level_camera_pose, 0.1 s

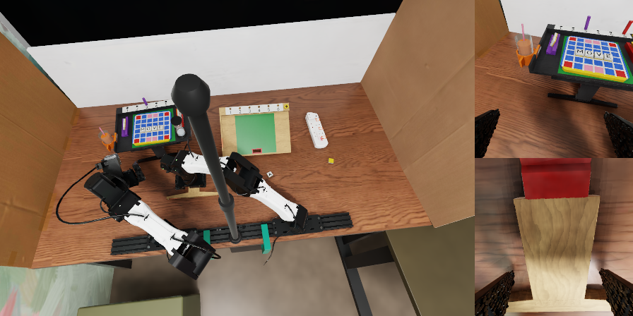R -221 998 398, 0 100 0, 100 0 8, 79. L -439 769 383, -30 43 85, 94 0 34, 94. Camera 1011, -2 88 48, 100 2 0
R445750349500600500600500508079 L390692346470543585594500534094

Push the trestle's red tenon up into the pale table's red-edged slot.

R445750349500600500600500508074 L390692346470543585594500533094
